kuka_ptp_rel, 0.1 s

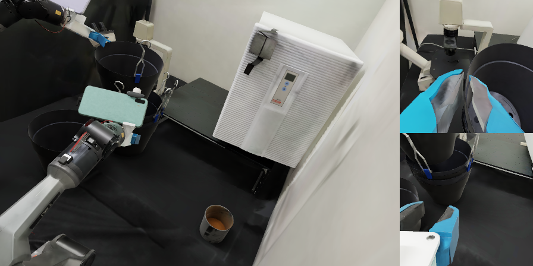R joints 9 45 -54 16 46 113, 295 -180 262, 82 27 -51, 36 -93 9, 42. L joints -32 103 -137 30 67 107, 513 101 412, 91 -13 -39, -8 -99 14, 1. Camera -262 -538 775, 81 21 -55, 42 -86 28

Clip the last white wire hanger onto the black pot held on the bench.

R: GRIP(42.0)
L: PTP_REL {A1 -0.25, A2 0.10, A3 0.57, A4 0.24, A5 -0.35, A6 -0.18}
L: GRIP(0.0)
